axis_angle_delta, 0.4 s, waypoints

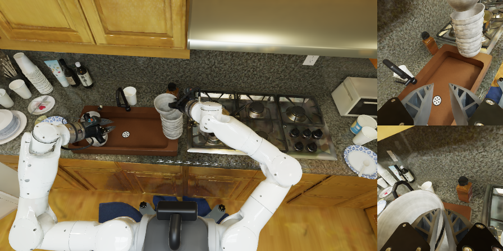R 574 31 367, 72 48 -51, 37 -88 -31, 2. L 464 324 308, 64 -48 -60, -74 -59 -31, 23. Camera -81 -24 1113, 56 -1 -83, 2 -100 2

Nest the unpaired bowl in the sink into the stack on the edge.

right position: 0.9 -2.2 -0.2; rotation: 0.87 0.01 -0.49 1.2; gripper: 0.0
left position: 1.7 6.8 -9.7; rotation: 0.09 0.20 0.98 10.0; gripper: 2.6
